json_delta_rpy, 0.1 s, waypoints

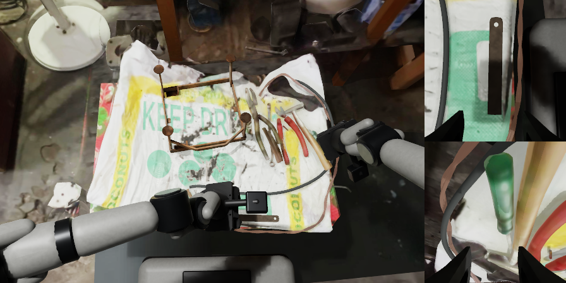R 487 -306 75, 45 0 -89, -42 88 -21, 34. L 288 -48 108, -2 -51 -86, -100 3 1, 43. Camera 183 13 833, 37 -1 -93, -2 -100 0

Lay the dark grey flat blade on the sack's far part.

{"right": {"position": {"x": 0.1, "y": -0.1, "z": 0.1}, "rotation": {"roll": -0.1, "pitch": 0.2, "yaw": 0.0}}, "left": {"position": {"x": -2.8, "y": -14.7, "z": -8.7}, "rotation": {"roll": 0.3, "pitch": -0.1, "yaw": 0.0}}}
